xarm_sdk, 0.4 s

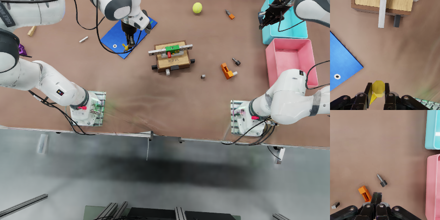R 394 -466 294, 3 4 -100, 0 -100 -4, 1. L 286 232 234, -11 19 -98, -94 -34 5, 22. Camera -246 9 1035, 22 1 -98, 6 -100 0
right.set_servo_cartesian([394.3, -466.4, 294.4, -177.9, -1.9, 0.0])
right.set_gripper_position(6)
left.set_servo_cartesian([285.8, 232.4, 234.3, 177.3, 12.3, -70.8])
left.set_gripper_position(217)

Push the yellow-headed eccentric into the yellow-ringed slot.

right.set_servo_cartesian([397.6, -464.9, 292.3, -179.8, 0.0, -0.1])
right.set_gripper_position(0)
left.set_servo_cartesian([277.5, 178.3, 239.4, 187.6, 2.8, -86.8])
left.set_gripper_position(5)
